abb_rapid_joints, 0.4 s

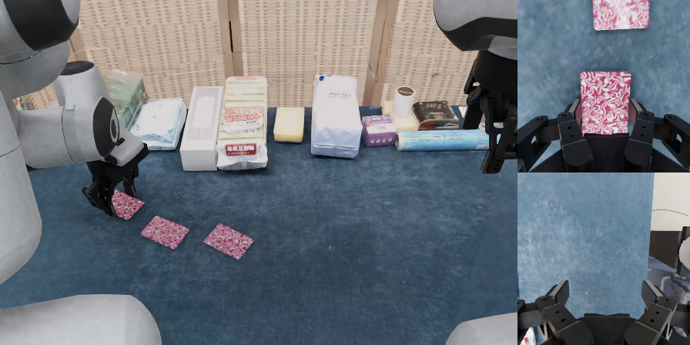R joints 0 -41 0 -153 -1 112 45, 331 -257 323, 0 -1 -100, -100 0 0, 85. L joints 13 27 -1 -131 0 157 85, 514 365 18, 0 0 -100, -89 46 0, 53. Camera -166 14 748, 72 5 -69, 3 -100 -4
T_ROB_R: MoveAbsJ [-0.4,-41.0,-0.4,-152.7,-0.8,112.0,44.9], vmax, fine, tool0;
T_ROB_R: g_MoveTo 85.0;
T_ROB_L: MoveAbsJ [13.5,26.6,-0.6,-130.7,0.5,157.0,84.7], vmax, fine, tool0;
T_ROB_L: g_MoveTo 53.1;

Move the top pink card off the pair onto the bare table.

T_ROB_L: MoveAbsJ [13.5,27.1,-0.6,-130.2,0.3,157.0,84.9], vmax, fine, tool0;
T_ROB_L: g_MoveTo 42.2;
